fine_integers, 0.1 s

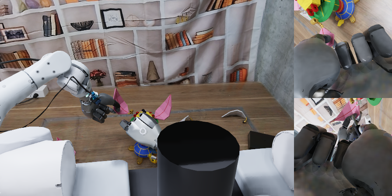R 430 70 221, 85 22 -48, -29 -57 -77, 9, tips -28 -163 222, -26 -178 224, -7 -148 128, 12 -151 122, 32 -151 116. L 552 110 201, 0 -83 -56, 30 54 -79, 2, tips -34 162 224, -36 170 224, -12 147 136, 10 150 133, 29 151 125. Camera -204 71 813, 80 -8 -59, -10 -99 0
43023,6994,22138,-20790,9059,-10562,860,-2774,-16271,22213,-2593,-17845,22383,-654,-14786,12757,1240,-15090,12175,3167,-15077,11582,55211,10966,20127,4011,26264,-13920,200,-3411,16152,22357,-3584,17035,22412,-1240,14688,13604,1013,14954,13262,2870,15144,12512

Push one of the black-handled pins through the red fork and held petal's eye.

44195,8643,20523,-20399,9969,-10232,0,-2777,-16266,22217,-2592,-17844,22382,-655,-14786,12756,1240,-15091,12174,3167,-15077,11581,55026,10828,20051,4002,26244,-14005,0,-3434,16115,22396,-3587,17042,22416,-1240,14688,13604,1016,14949,13269,2870,15144,12512
